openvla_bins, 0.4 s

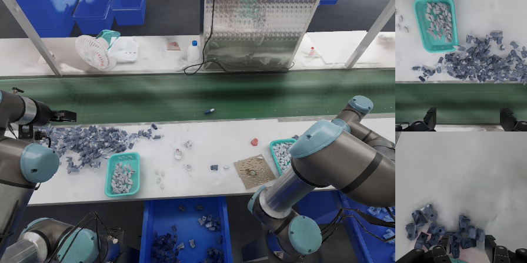R 611 64 1076, -1 55 84, 43 76 -49, 52. L -471 -42 761, -2 8 100, -100 3 -2, 87. Camera 1047, 1 -55 -84

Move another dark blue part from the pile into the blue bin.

134 133 142 128 128 128 124 128 128 128 128 128 128 255
